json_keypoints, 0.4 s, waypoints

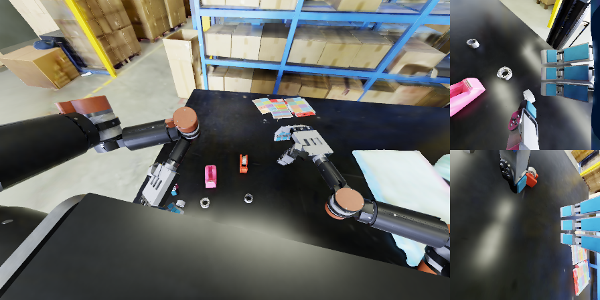R 573 -152 121, 5 18 -98, -98 19 -1, 99, tips -100 -46 146, -136 -163 144, -109 -182 141, -80 -198 138. L 285 257 69, 10 -49 -87, -99 -15 -3, 25, tips -99 68 134, -92 103 128, -66 120 127, -38 131 119. Base. Head 12 52. Camera 129 13 650, 61 14 -78, 21 -98 -1
{"right": {"points": [567.0, -172.9, 238.8, 631.2, -163.1, 121.7, 514.7, -140.1, 119.9], "thumb": [-100.1, -46.3, 145.8], "index": [-135.6, -163.0, 143.7], "middle": [-108.5, -181.6, 140.8], "ring": [-80.0, -198.1, 138.4]}, "left": {"points": [273.0, 316.5, 172.8, 262.5, 254.1, 68.4, 306.9, 260.9, 69.6], "thumb": [-99.4, 67.6, 134.1], "index": [-91.8, 103.4, 128.1], "middle": [-66.4, 120.1, 127.3], "ring": [-37.8, 130.5, 119.0]}, "base": [0.0, 0.0, 0.000], "head": [0.202, 0.901]}

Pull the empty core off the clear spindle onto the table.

{"right": {"points": [567.0, -172.9, 238.7, 632.3, -163.4, 121.7, 513.6, -139.9, 119.9], "thumb": [-100.0, -46.5, 145.7], "index": [-135.4, -162.8, 143.7], "middle": [-108.3, -181.4, 140.9], "ring": [-79.9, -197.9, 138.5]}, "left": {"points": [268.7, 305.1, 183.4, 263.4, 242.0, 78.1, 309.1, 268.0, 73.4], "thumb": [-99.7, 66.5, 134.8], "index": [-93.7, 106.6, 130.2], "middle": [-68.3, 123.5, 129.4], "ring": [-39.4, 133.7, 121.5]}}
